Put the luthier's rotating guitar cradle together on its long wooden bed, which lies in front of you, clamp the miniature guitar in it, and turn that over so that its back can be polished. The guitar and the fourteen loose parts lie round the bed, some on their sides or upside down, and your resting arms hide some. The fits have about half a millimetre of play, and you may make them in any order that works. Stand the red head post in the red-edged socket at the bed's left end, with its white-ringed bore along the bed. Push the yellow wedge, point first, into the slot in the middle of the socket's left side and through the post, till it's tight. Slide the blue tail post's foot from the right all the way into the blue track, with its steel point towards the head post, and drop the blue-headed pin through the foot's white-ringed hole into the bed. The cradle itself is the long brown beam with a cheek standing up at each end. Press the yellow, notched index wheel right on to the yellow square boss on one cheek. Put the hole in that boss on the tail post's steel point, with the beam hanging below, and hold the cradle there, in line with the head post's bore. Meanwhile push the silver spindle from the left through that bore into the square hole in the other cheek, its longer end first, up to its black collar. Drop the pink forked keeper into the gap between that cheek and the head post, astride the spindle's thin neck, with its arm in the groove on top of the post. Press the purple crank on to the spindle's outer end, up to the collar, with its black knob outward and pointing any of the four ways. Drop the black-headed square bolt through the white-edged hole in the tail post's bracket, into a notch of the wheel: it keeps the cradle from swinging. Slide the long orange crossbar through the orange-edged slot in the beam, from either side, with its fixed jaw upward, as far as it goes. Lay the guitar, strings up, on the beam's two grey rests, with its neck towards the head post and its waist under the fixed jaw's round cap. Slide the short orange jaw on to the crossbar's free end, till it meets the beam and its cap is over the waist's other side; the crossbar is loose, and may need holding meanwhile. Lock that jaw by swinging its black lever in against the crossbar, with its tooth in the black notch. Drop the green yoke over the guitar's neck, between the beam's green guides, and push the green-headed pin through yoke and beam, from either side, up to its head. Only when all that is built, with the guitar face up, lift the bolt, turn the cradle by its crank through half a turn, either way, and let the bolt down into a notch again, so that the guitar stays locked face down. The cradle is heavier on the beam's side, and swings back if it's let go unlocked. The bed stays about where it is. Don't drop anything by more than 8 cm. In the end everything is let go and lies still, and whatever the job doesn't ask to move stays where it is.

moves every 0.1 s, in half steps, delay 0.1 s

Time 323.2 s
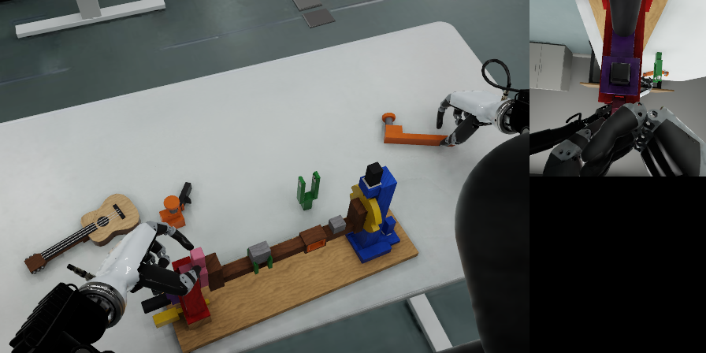C554 R581705426431573501498497600030e616627342 L474670343587537532462508592028e417610253

R495508503
R494508500
R492508499
R494508500
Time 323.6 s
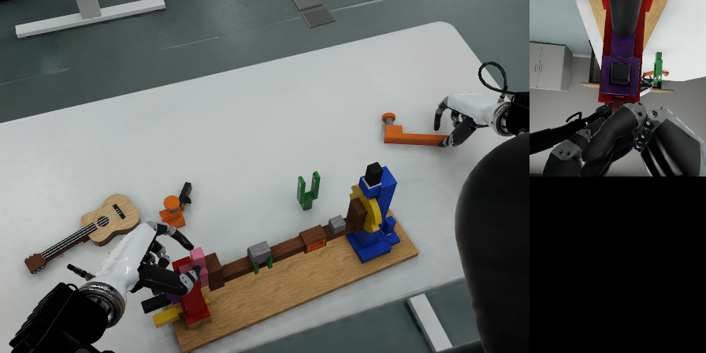C554 R580707426431573501498497600030e615628342 L474670343587537532462508592029e417610253

R493506502
R493506502
R492508499
R494508500
